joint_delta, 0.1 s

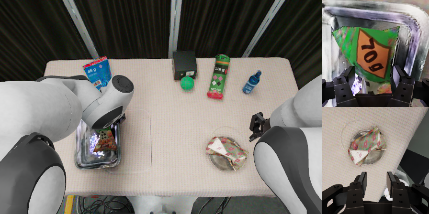R joints 7 -39 -5 -153 -4 112 22, 331 -241 304, -3 0 -100, -88 -47 2, 30. L joints 5 19 -8 -138 39 141 -101, 444 272 33, -13 37 -92, 29 -87 -39, 56. Camera 182 29 879, 39 1 -92, 5 -100 1

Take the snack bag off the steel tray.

R500500500500500500500501 L499500500500501500499501
